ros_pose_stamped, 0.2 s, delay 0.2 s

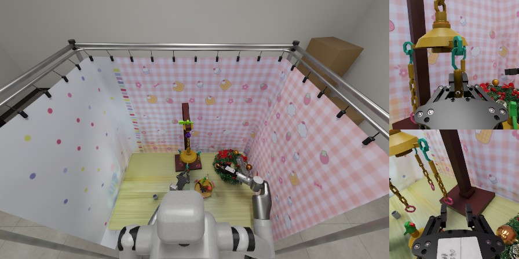R 441 -209 231, 58 81 -10, 76 -58 -28, 30. L 379 14 262, 84 -42 36, -44 -90 0, 11. Camera -113 -31 1173, 69 0 -72, 0 -100 1
right_pose: {position: {x: 0.4413, y: -0.2085, z: 0.2313}, orientation: {x: -0.702, y: -0.242, z: -0.544, w: 0.389}}
right_gripper: {position: 0.0296}
left_pose: {position: {x: 0.3786, y: 0.0142, z: 0.2620}, orientation: {x: 0.552, y: -0.131, z: 0.802, w: 0.187}}
left_gripper: {position: 0.0112}

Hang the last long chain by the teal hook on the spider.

right_pose: {position: {x: 0.4414, y: -0.2083, z: 0.2313}, orientation: {x: -0.702, y: -0.242, z: -0.544, w: 0.390}}
right_gripper: {position: 0.0307}
left_pose: {position: {x: 0.3785, y: 0.0139, z: 0.2620}, orientation: {x: 0.552, y: -0.131, z: 0.802, w: 0.187}}
left_gripper: {position: 0.0305}
